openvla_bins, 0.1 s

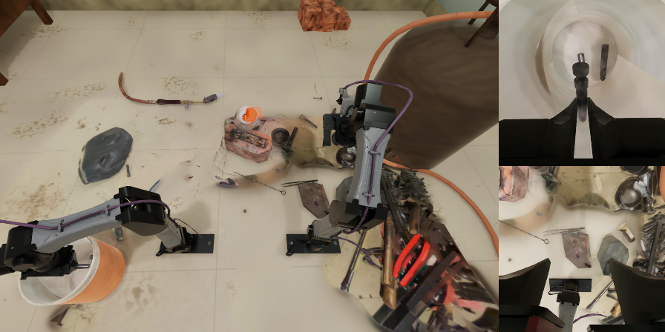R 304 -80 789, -2 1 100, 100 -1 2, 87. L -541 305 688, -38 51 77, -7 -85 52, 14. Camera 944, 2 -51 -86

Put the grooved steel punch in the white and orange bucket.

128 128 128 128 128 128 255 128 136 142 128 128 128 0
